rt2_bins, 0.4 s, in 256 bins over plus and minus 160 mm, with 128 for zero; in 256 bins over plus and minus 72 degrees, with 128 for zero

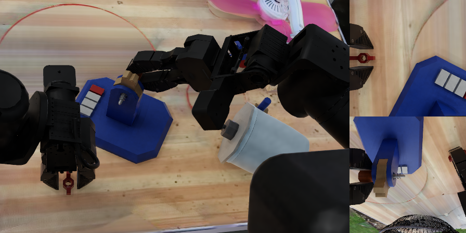R 513 28 113, 36 61 -71, 36 61 71, 21. L 358 156 16, 0 -2 -100, -5 -100 2, 32. Camera 4 201 850, 48 -26 -84, -16 -96 21

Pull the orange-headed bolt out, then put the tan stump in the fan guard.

0 128 128 128 128 128 128 232 128 128 133 128 128 128 175
